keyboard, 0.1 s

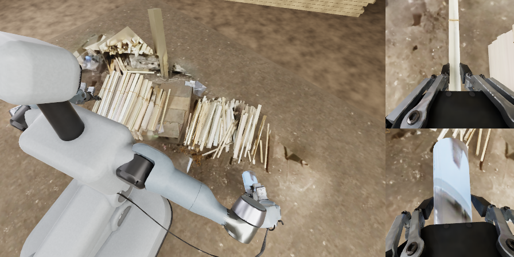R 359 1180 260, 7 87 49, 98 -14 11, 81. L -748 1187 979, 2 83 56, 100 3 -8, 20. Camera 1290, 0 86 51, 100 0 0

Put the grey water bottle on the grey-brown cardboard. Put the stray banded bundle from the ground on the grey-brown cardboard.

R> a1 w2 x40 L> d1 r9 w3 x20
